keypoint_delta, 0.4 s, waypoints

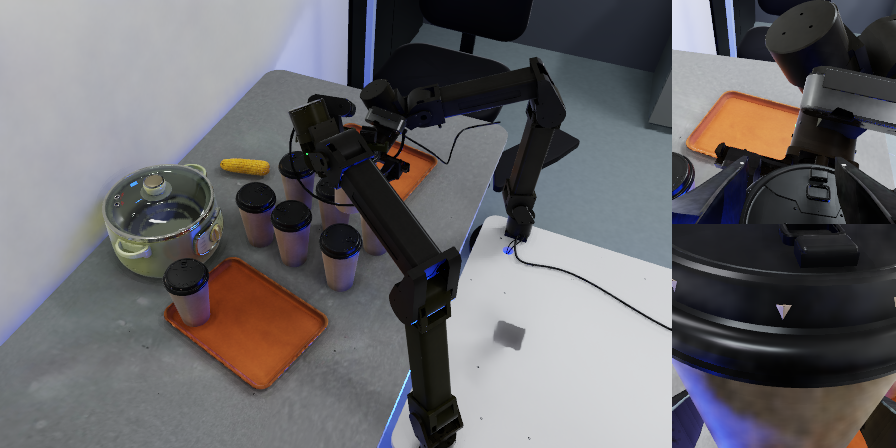R 35 833 929, -50 25 -83, -86 -4 51, 71. L 33 732 951, 30 40 86, 95 -6 -30, 46. Camera 1111, 0 72 70, 100 0 0

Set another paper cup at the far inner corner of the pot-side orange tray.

R506522541445519536521528506 L497484472536492495455491517
